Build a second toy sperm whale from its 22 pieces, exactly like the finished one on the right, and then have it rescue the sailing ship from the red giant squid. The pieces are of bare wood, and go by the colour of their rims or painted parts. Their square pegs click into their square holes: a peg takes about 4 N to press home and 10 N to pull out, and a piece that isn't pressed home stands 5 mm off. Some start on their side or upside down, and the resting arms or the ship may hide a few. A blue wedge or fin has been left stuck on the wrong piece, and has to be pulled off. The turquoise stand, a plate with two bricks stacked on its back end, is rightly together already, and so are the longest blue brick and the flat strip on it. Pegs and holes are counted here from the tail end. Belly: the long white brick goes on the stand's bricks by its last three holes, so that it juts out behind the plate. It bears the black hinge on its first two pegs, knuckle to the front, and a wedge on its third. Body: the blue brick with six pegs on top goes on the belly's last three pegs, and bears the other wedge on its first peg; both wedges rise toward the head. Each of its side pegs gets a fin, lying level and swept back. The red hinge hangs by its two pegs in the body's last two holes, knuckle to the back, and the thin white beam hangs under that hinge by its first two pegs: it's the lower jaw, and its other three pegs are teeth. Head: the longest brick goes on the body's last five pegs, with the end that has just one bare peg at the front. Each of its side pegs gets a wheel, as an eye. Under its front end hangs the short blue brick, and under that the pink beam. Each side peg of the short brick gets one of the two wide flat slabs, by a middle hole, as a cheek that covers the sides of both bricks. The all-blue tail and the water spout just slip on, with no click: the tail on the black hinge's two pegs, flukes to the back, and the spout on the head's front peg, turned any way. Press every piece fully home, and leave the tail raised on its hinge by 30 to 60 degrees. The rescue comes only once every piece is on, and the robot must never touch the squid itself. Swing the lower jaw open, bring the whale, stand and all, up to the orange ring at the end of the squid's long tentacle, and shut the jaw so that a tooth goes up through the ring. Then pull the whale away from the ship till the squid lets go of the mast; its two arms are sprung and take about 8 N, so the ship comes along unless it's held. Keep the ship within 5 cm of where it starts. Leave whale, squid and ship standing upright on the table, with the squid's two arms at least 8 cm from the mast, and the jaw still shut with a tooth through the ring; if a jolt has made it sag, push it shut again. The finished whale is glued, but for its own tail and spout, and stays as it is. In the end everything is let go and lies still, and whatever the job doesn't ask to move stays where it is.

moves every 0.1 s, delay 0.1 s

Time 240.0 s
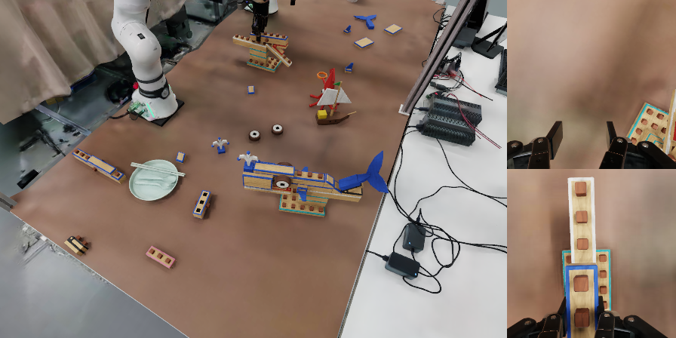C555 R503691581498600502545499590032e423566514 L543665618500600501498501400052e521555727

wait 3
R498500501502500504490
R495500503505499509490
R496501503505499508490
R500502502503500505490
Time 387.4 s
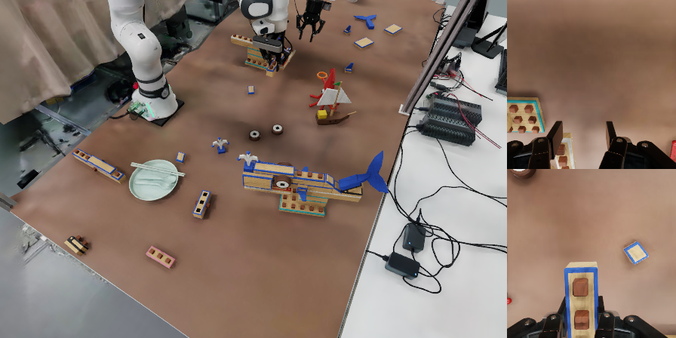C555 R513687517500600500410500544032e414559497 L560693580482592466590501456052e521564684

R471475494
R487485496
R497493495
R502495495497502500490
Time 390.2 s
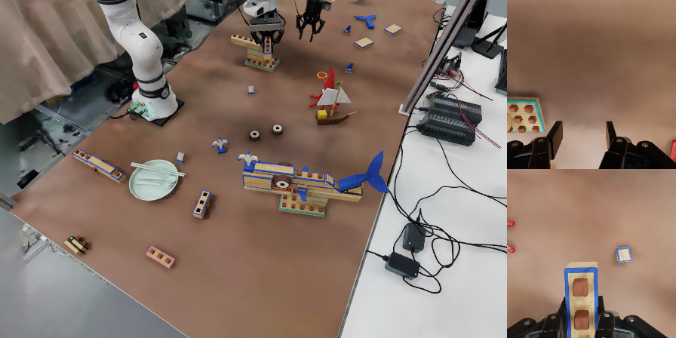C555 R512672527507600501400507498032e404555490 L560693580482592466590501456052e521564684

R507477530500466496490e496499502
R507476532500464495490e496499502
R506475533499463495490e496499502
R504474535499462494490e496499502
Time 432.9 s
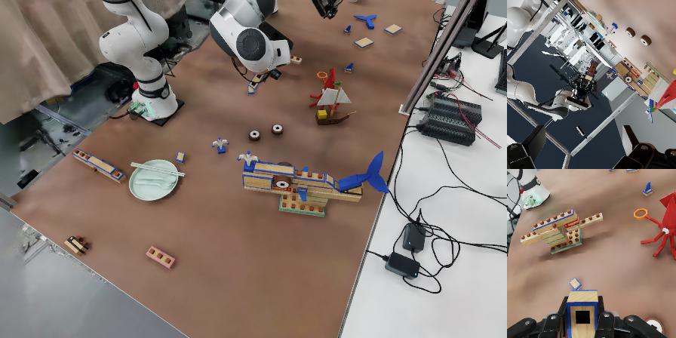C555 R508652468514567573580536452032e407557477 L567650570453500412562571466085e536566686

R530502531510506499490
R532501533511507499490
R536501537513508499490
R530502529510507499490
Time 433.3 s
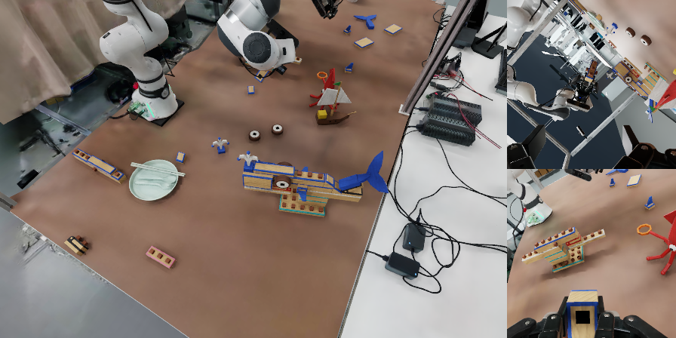C555 R515652480517559579578541452032e410558477 L567650570453500412562571466085e536566686

R530503530510507499490
R532501532511507499490
R535500537512508499490
R530501529510507499490
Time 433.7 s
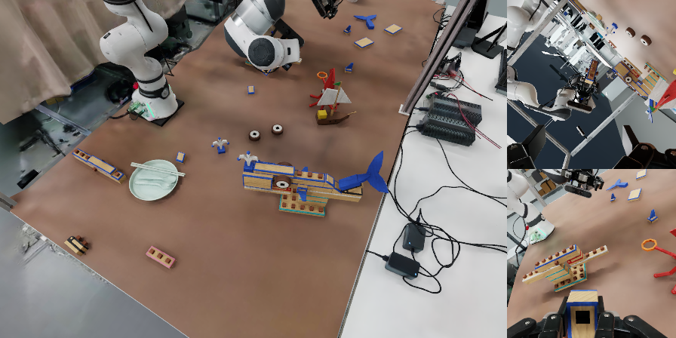C555 R520652488520553582576545453032e412558477 L567650570453500412562571466085e536566686

R530502531510507499490
R532501532511507499490
R535500537513508499490
R530501529510507500490
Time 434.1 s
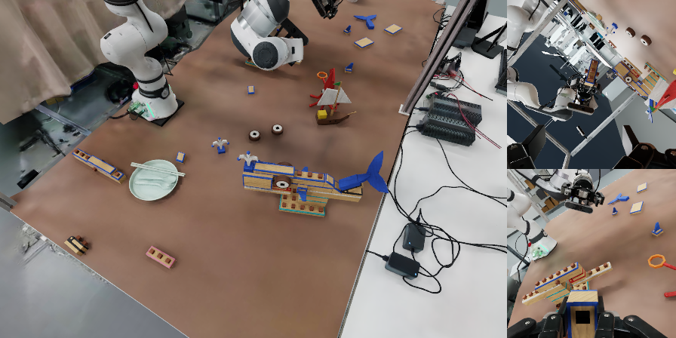C555 R527652500524544586574549454032e415559477 L567650570453500412562571466085e536566686

R530502530510507500490
R532500531511507500490
R535499536513508500490
R530500528510507500490
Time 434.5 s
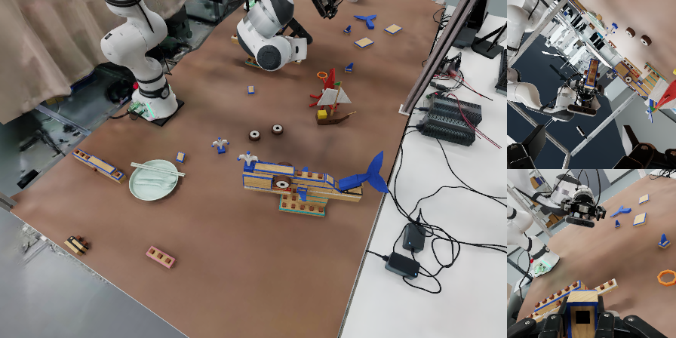C555 R533652509528537588572553455032e418560477 L567650570453500412562571466085e536566686

R531500529511507500490
R533498531511507500490
R537496535513508500490
R532498528510507499490
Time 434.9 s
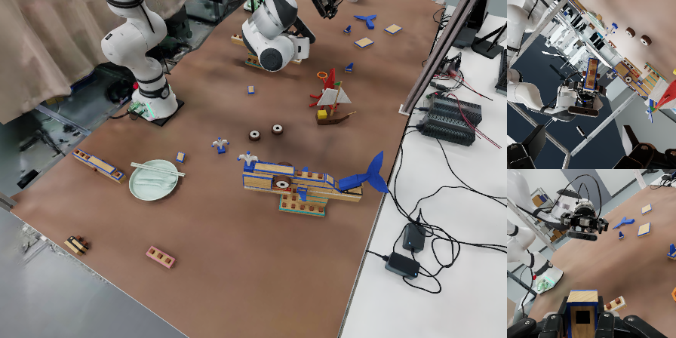C555 R539651520532529590569558457032e422562477 L567650570453500412562571466085e536566686

R534497529510507499490
R537495530511507499490
R541493534513508498490
R536495526510506498490
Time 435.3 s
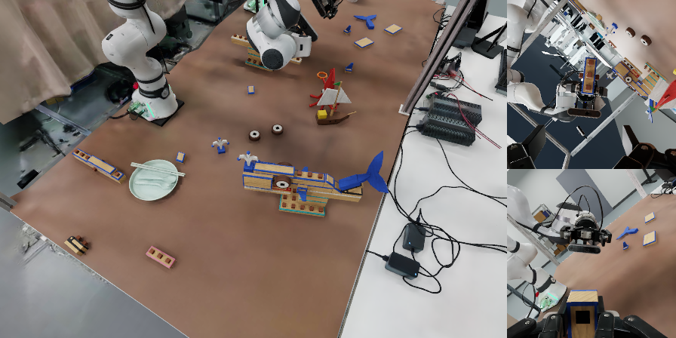C555 R544650530536521591566563459032e425563478 L567650570453500412562571466085e536566686

R537495528510506498490
R539494529511507498490
R541492531512508497490
R535494526510507498490
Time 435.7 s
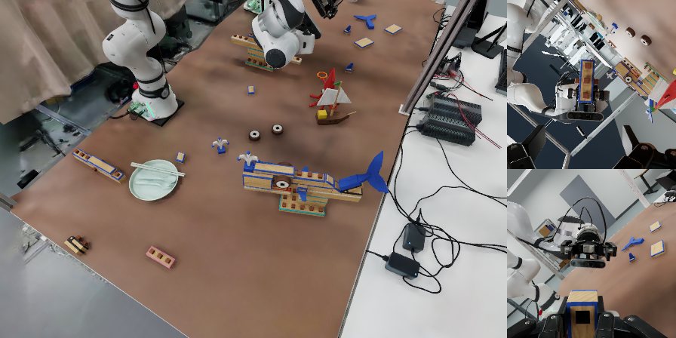C555 R551648540540513591565566462032e430566478 L567650570453500412562571466085e536566686

R533495523509506498490
R531495519508506498490
R531494516508506498490
R529495514507506498490
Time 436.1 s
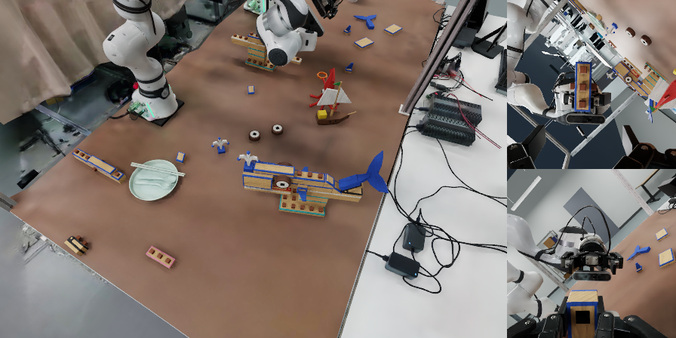C555 R554647546541508591564568465032e433568478 L567650570453500412562571466085e536566686

R527496512506506498490
R525497509506506498490
R523497508505505498490
R522497506505505498490
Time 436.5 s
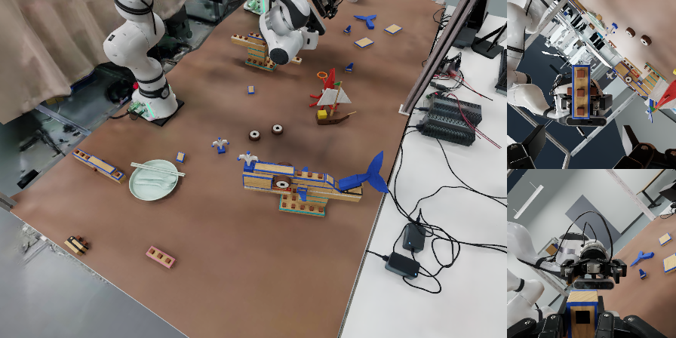C555 R557647550543505590563570466032e436569478 L567650570453500412562571466085e536566686

R522497506505505498490
R522497506505505498490
R520498504504505498490
R519498502503505499490
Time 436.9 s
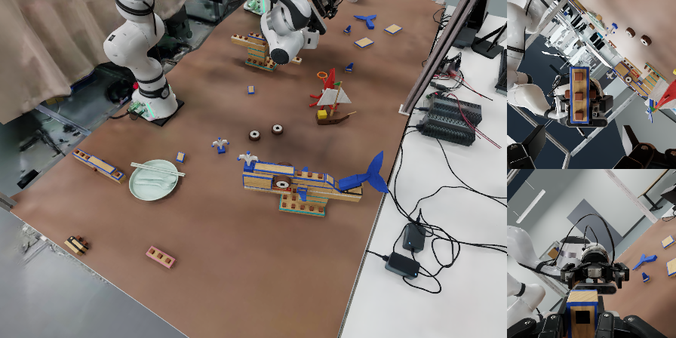C555 R559646552544502590563570467032e437570478 L567650570452500412562571466085e536566686

R518498500502504499490
R517498499502504499490
R516498499502504499490
R515499499503504499490
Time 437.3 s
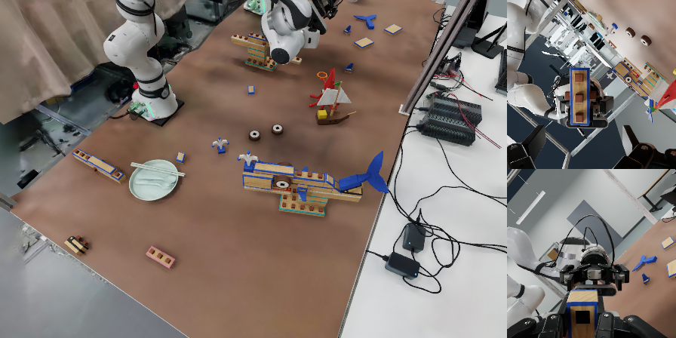C555 R560646553545502589563570467032e438571478 L567650570452500412562571466085e536566686

R513499499502503499490
R509500499502502499490
R506500498
R502499498
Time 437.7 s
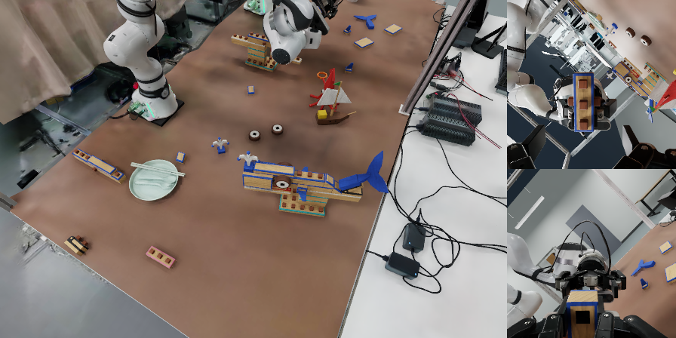C555 R563646553547500588562571467032e439572477 L567650570452500412562571466085e536566686

R500499498
R498498498
R498498499
R497498499
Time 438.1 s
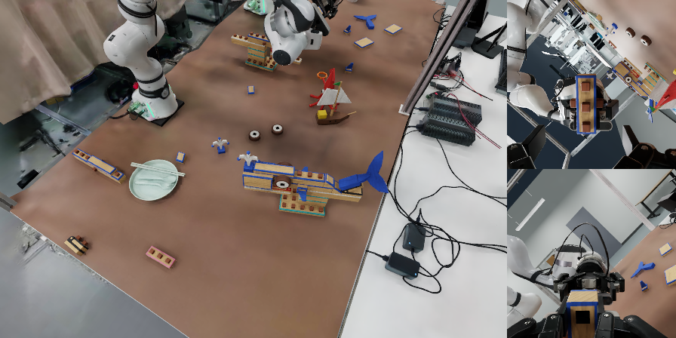C555 R564646553547500588562571467032e440573477 L567650570452500412562571466085e536566686

R497499500
R497499500
R497500500
R497500500 L494502494498501501500
R497500500 L488504488497502501500
R497500500 L486504483497502501500
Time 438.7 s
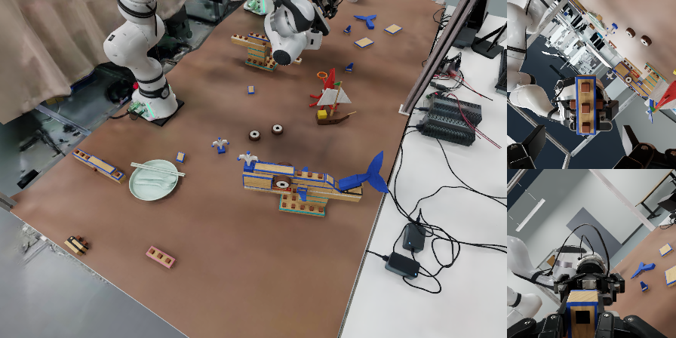C555 R564646553547499588562571467032e440573477 L566650569452500412562571466085e536566686

R497500500 L486504478497501501500
R497500500 L489503476497500501500
R497500500 L491502475497498501500
R497500500 L492502473498498501500
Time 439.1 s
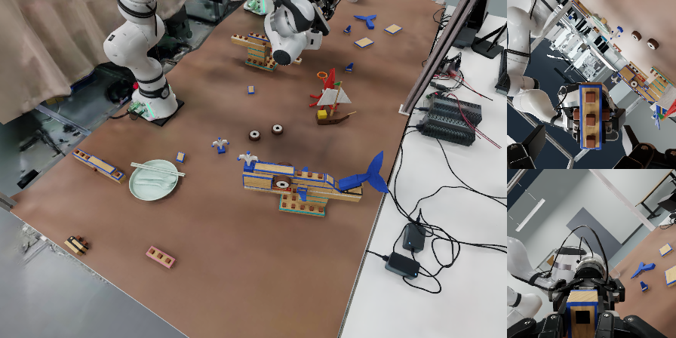C555 R564646553547499588562571467032e440573477 L561650564449499414561571463085e535567684

R497500500 L492502472498497501500
R498499500 L493502473498497501500
R498499499 L495503476498497501500
L497503479498497502500
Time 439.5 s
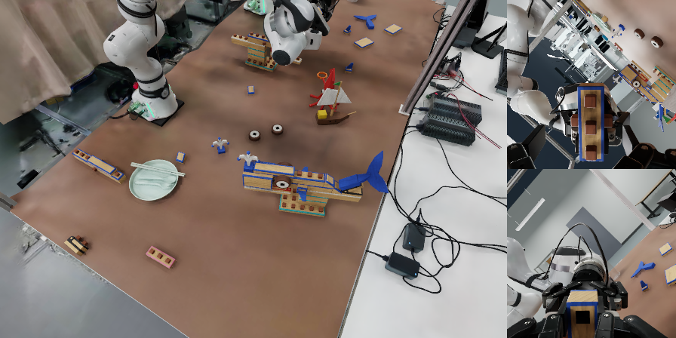C555 R563646553547500588562571467032e440572477 L558650559449499414561570463085e535568682

L499503482499497502500
L500503484499497502500
L500503484499497501500
L500502484499498502500
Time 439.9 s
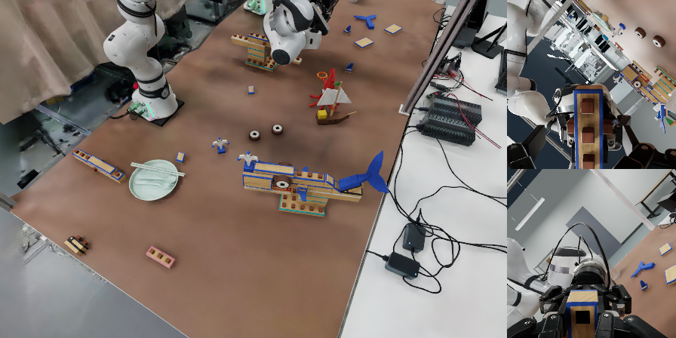C555 R563646552547500588562570466032e439572477 L556650556449499414561570463085e534568680

L500503485499498502500
L502503487499497502500
L503503489499497502500
L504503491499497502500
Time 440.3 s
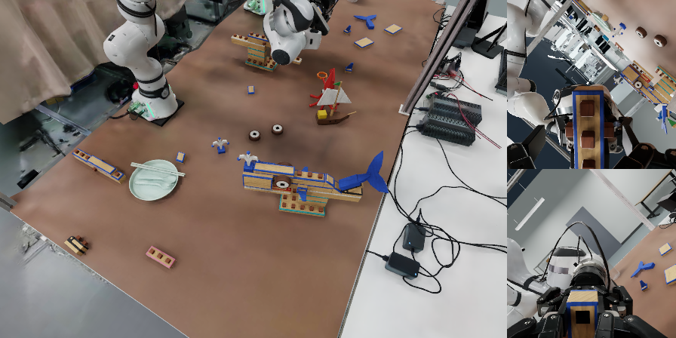C555 R563646552547500588562570466032e439572477 L555650554449499414561570463085e534569679

L504503492499497502500
L504503492499497502500
L504503492499497502500
L503503493499498502500
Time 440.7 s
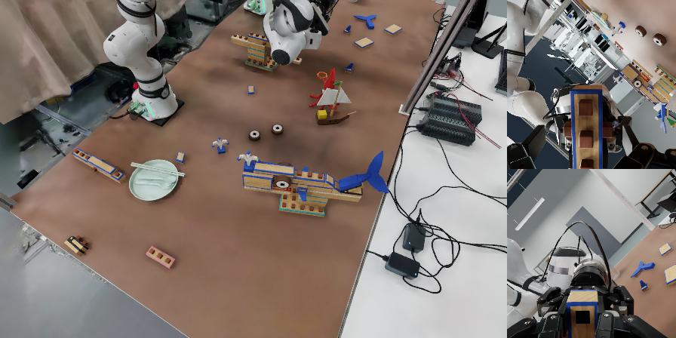C555 R563646552547500588562570466032e439572477 L556650552450498413561570463085e534569679

L502503495
L501501498
hold
L501498501
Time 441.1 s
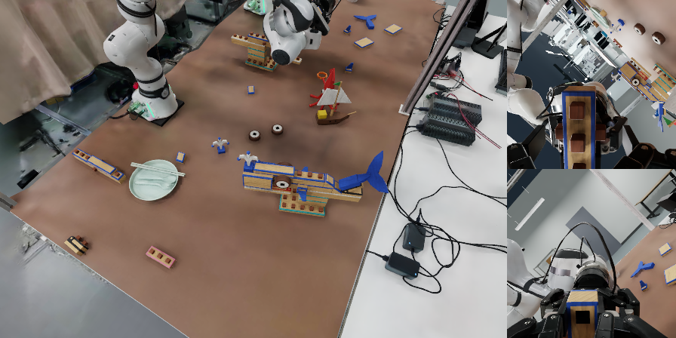C555 R563646552547500588562570466032e439572477 L556651551451497413561571464085e534570677

L500497502
L500497502
L500498502
L500498502
L500498502
L500498502
L500498502
L500498502
L500498502
L500499502
L500499502
